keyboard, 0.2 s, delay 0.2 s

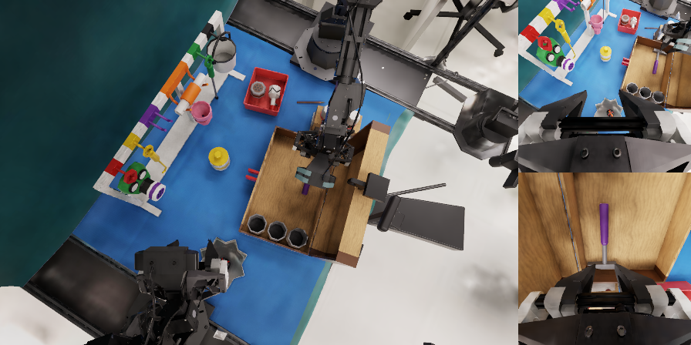R 168 808 256, 0 100 0, -95 0 31, 34. L -128 609 12, 0 71 71, 100 -1 2, 59. Camera 891, 0 97 25, 100 0 0

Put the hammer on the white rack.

R> f10
